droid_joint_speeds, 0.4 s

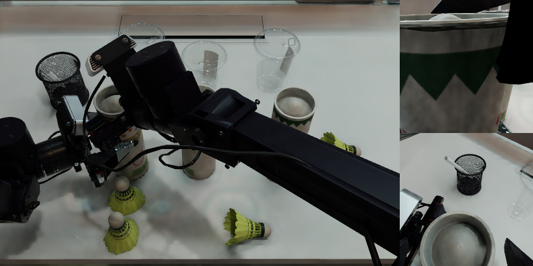R joints 47 121 107 -17 2 -1, 423 148 205, 58 62 -52, 73 -69 -1, 87. L joints 0 116 47 65 62 6, 431 151 118, 47 -88 -4, -88 -47 -1, 65. Camera -4 9 702, 59 1 -81, 1 -100 -1

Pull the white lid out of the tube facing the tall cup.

[0.01, 0.04, 0.03, 0.02, 0.01, 0.00, 0.01, 0.00, 0.00, 0.00, 0.01, 0.00, -0.01, 0.72]
